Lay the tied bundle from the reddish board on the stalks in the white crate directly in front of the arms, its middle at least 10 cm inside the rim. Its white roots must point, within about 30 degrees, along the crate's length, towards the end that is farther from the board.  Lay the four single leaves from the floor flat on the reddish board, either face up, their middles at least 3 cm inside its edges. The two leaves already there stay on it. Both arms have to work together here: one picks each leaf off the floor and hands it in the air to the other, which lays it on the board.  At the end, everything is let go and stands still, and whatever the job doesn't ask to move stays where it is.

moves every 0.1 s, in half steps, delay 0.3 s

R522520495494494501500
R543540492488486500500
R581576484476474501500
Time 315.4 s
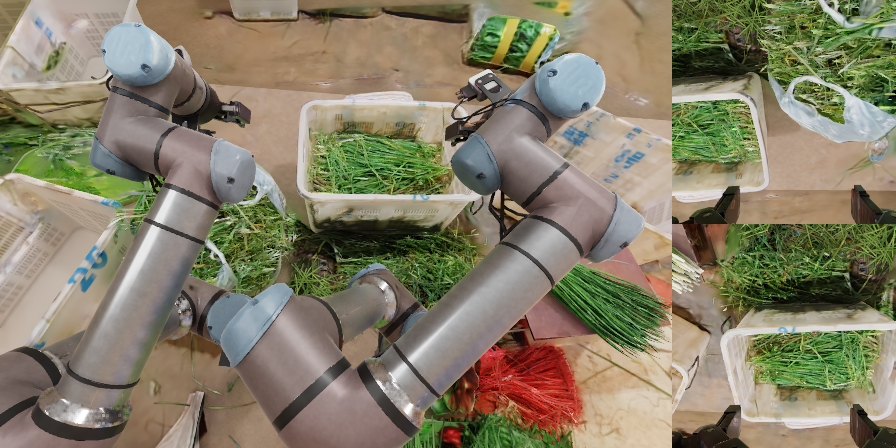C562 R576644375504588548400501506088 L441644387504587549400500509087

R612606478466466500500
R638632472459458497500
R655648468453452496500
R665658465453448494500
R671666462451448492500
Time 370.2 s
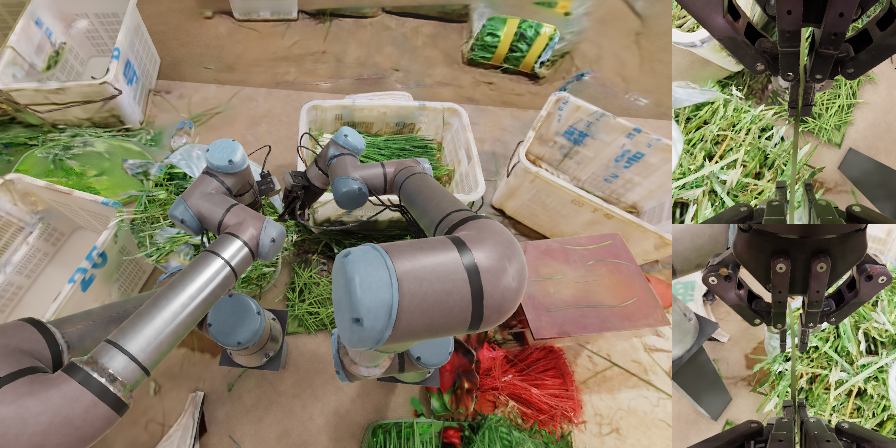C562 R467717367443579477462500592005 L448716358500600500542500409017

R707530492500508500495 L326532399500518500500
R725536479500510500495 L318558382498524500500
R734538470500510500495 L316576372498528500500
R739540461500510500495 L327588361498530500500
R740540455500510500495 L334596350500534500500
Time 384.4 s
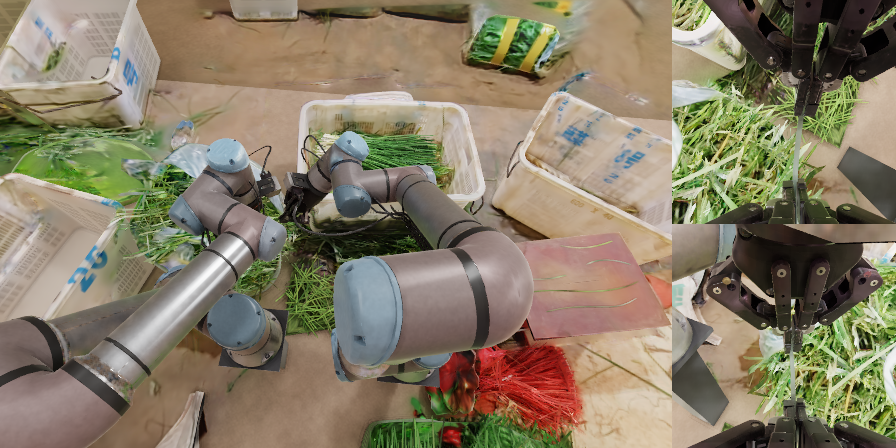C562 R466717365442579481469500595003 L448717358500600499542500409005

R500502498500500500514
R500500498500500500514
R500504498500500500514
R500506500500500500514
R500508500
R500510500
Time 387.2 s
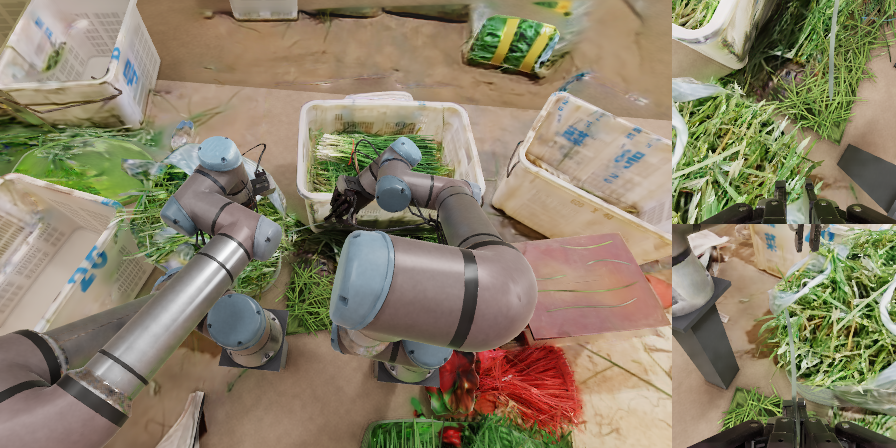C562 R505724368441579483472500596005 L445713357500600500542500409016

R747546479500508502495 L449476476
R748544481500508502495 L446476475
R750542482500508500495 L444474473
R750542482500508500495 L444474473
R752542482500508500495 L446474473
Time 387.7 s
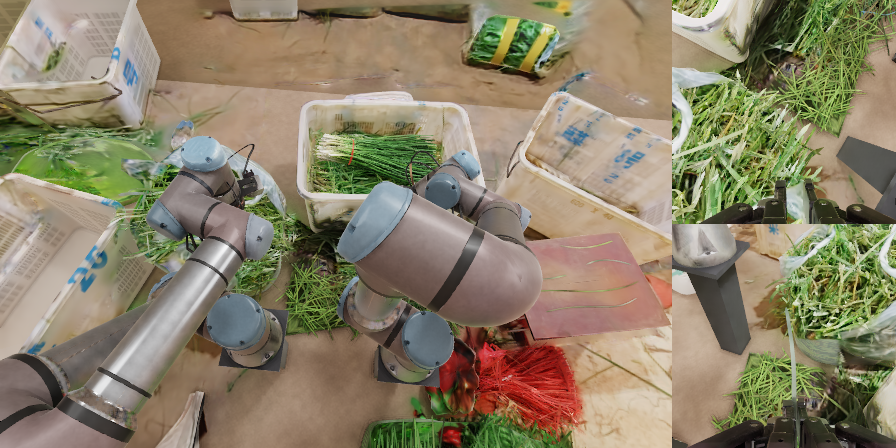C562 R542731366440579485476500597005 L438709354500600500542500409016

R752542482500508500495 L448474474
R752542484500510500495 L453476476
R752540484500510500495 L455478478
R752538486500510500495 L461480481
R754536486500508500495 L463482482
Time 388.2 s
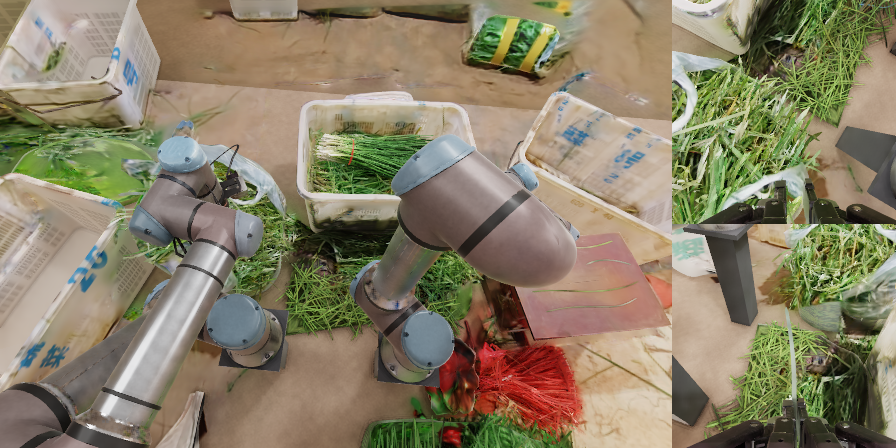C562 R579737364439579488480500598005 L430705350500600500542500409016

R754534486500508500495 L468484484
R754532486500508500495 L472486485
R754532486500508500495 L474486487
R754530486500508500495 L478488489
R754532486500508500495 L480488488
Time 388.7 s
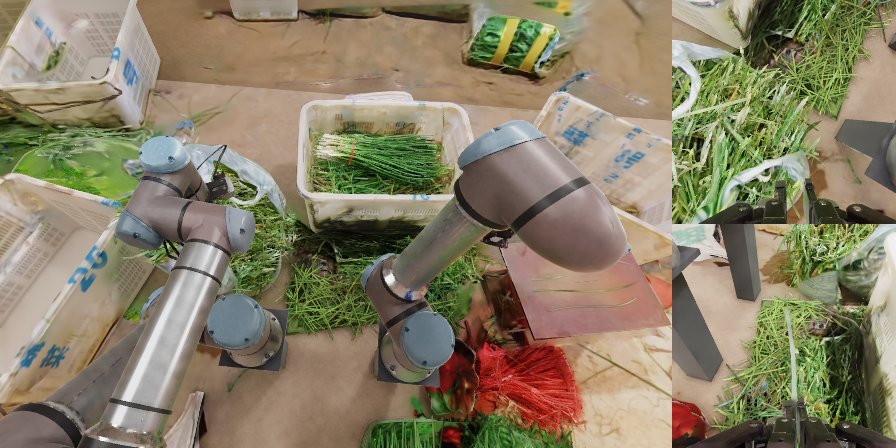C562 R617743362439578490485500599005 L425703348500600500542500409016

R754534486500508498495 L483490490
R752544484500508498495 L485490490
R750552484500508498495 L485492492
R726570485500508500495 L487492494
R704586488500506500495 L487492494
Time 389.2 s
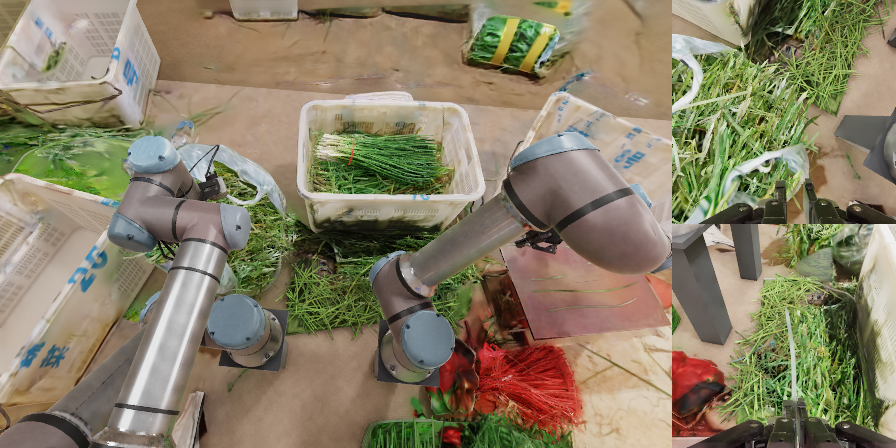C562 R655747361438578493489500599005 L422701346500600500542500409016

R654590490 L489494493
R612590492 L491494493
R570578493 L491496495
R542566495 L491496495
R524544497 L494498497
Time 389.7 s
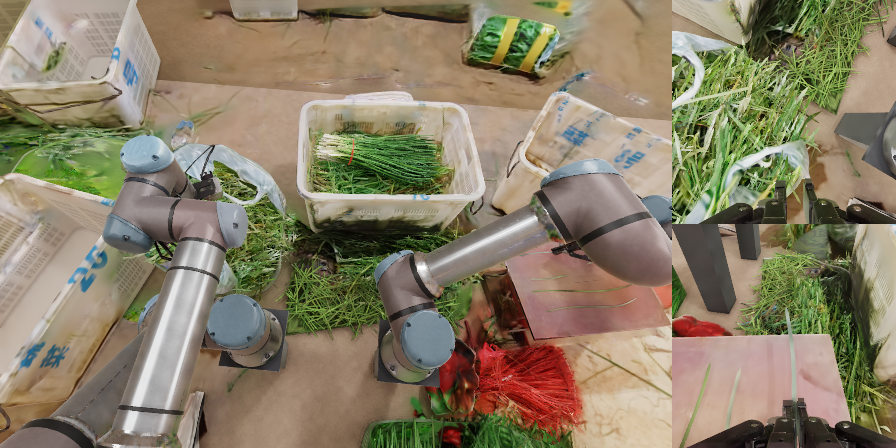C562 R685759359438578495492500600005 L420700345500600500542500409016

R514528498 L496498497
R508516499
R506508499
R504504499
R504502498
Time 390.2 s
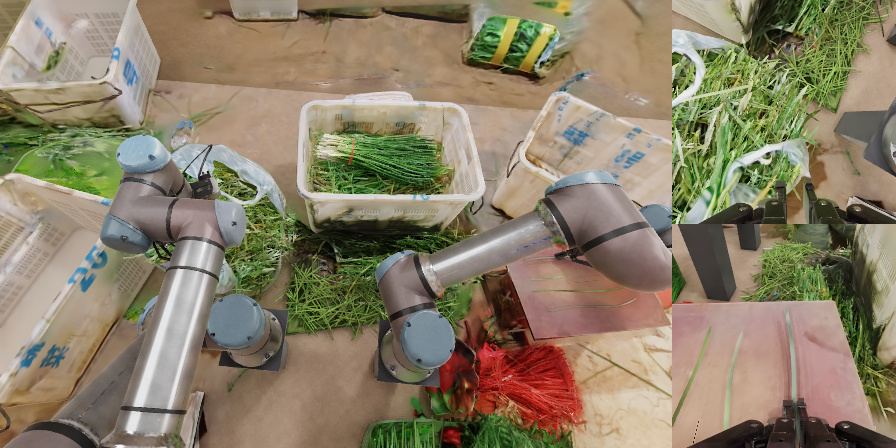C562 R690766359438578495492500600005 L419699345500600500542501409016

hold
hold
hold
hold
hold
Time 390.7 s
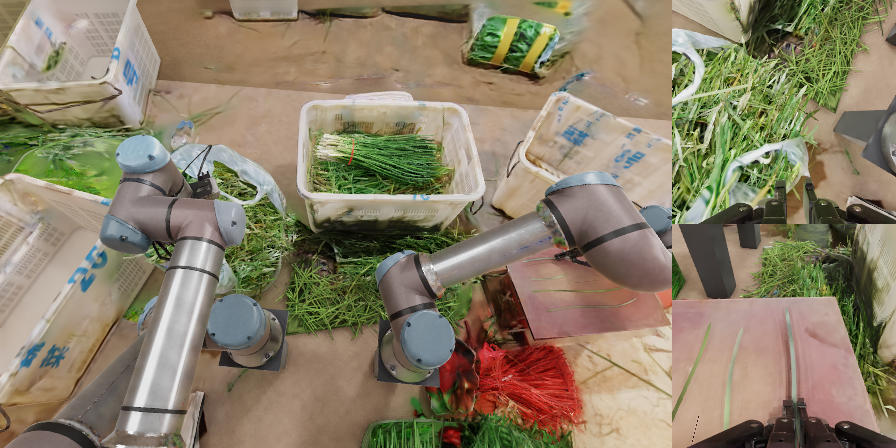C562 R690767359438579495492500600005 L419699345500600500542500409016

R498498502500502500517
R498498502500502500517
R498498502500502500517
R498498500500502500517
R500476500500500500505
R504454499
R512414500
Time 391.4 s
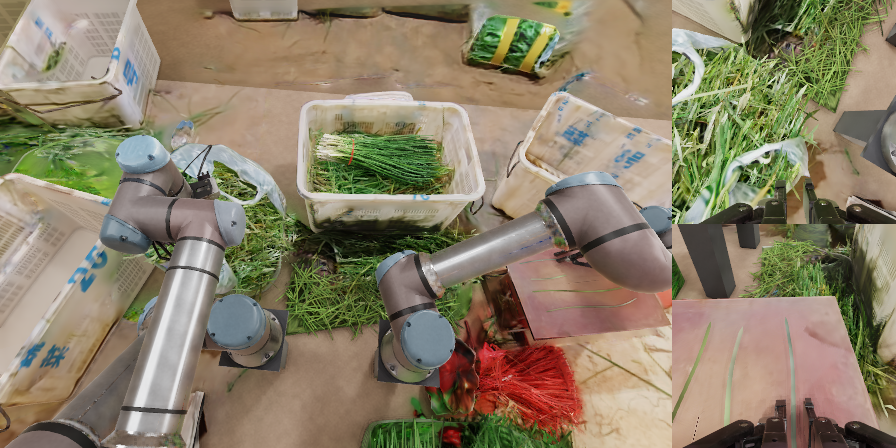C562 R690767359438578495493500600022 L419699345500600500542500409016

R522378501
R531362502
R534358502
R533376502
R531396502
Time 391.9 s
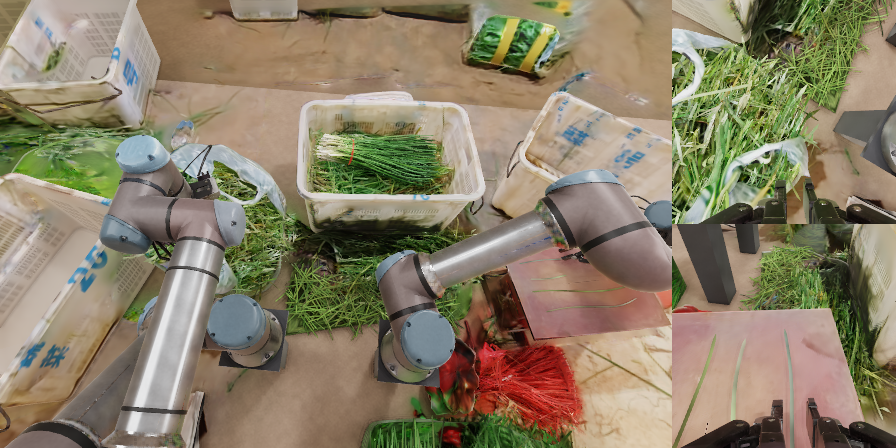C562 R692756359438578495493500600022 L419699345500600500542500409016

R522428501
R514454500
R508474499
R506488499
R504494499
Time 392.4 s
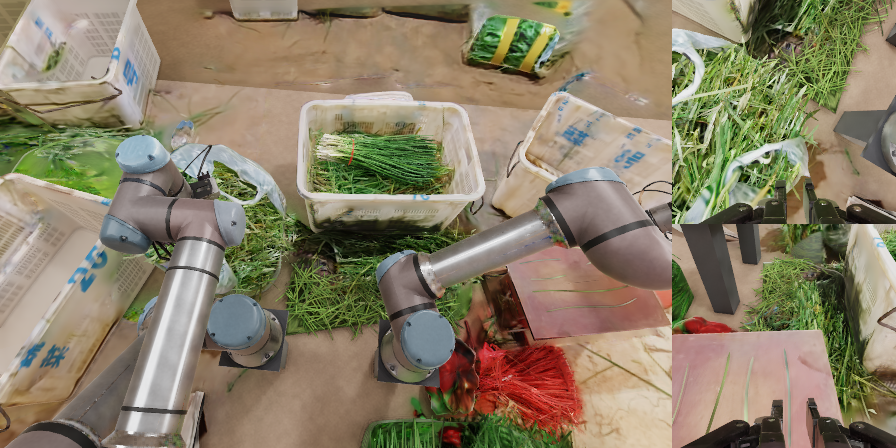C562 R696740359438578495493500600022 L419699345500600500542500409016

R504496499
hold
hold
hold
hold
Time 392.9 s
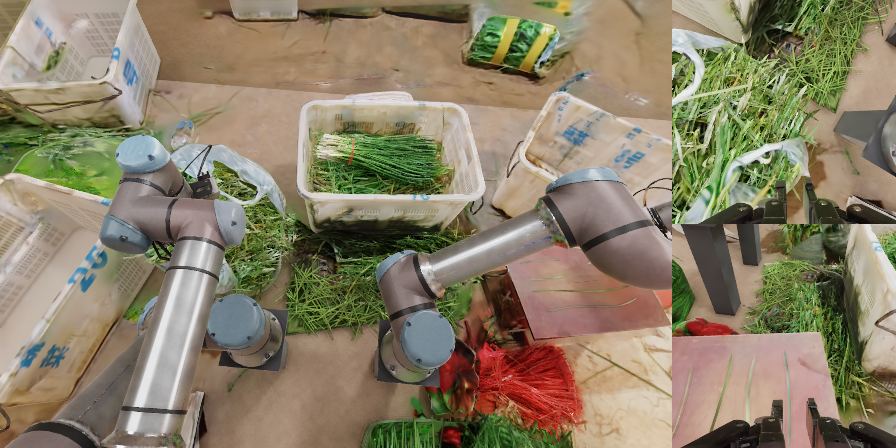C562 R696739359438579495493500600022 L419699345500600500542500409016

R498504500
R498504500
R498504500
hold
hold
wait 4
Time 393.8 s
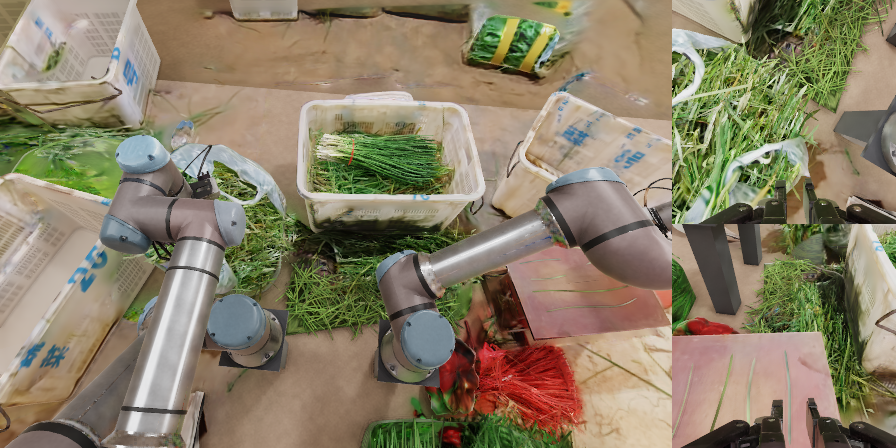C562 R696739359438579495493500600022 L419699345500600500542500409016

hold
hold
hold
hold
hold
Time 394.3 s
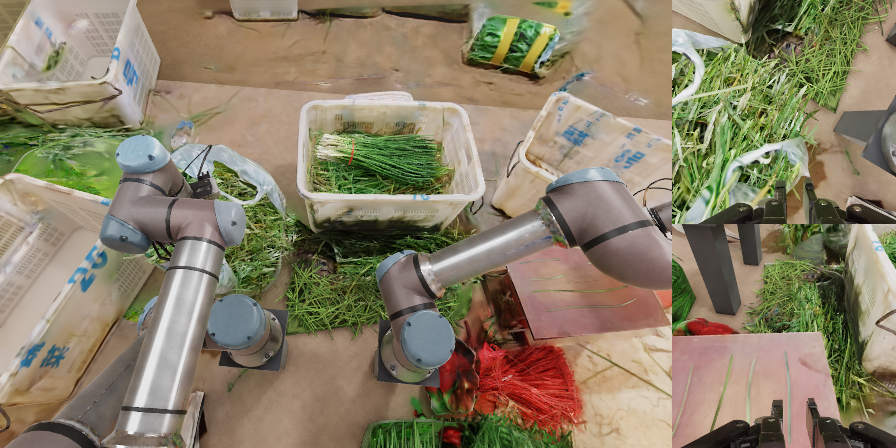C562 R696739359438578495493500600022 L419699345500600500542500409016

hold
hold
hold
hold
hold
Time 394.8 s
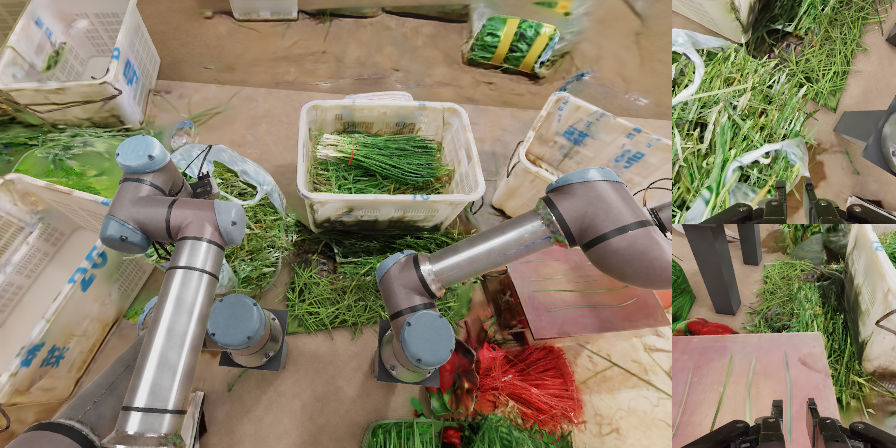C562 R696739359438578495493500600022 L419699345500600500542500409016

hold
hold
hold
hold
hold
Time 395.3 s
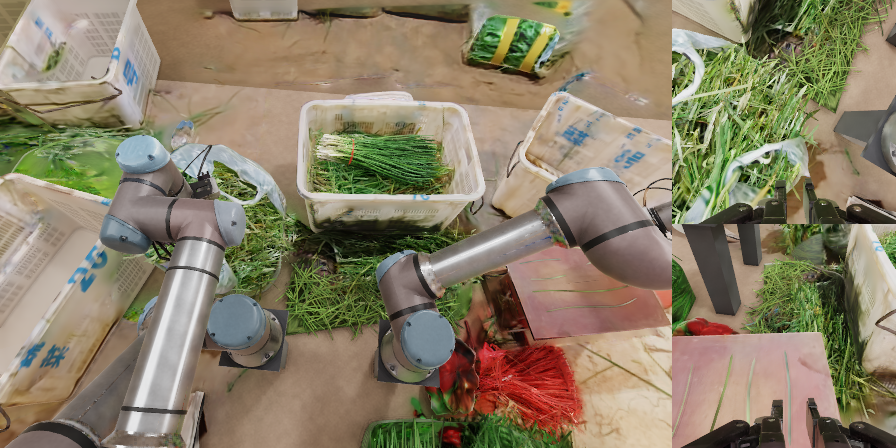C562 R696739359438578495493500600022 L419699345500600500542500409016

done
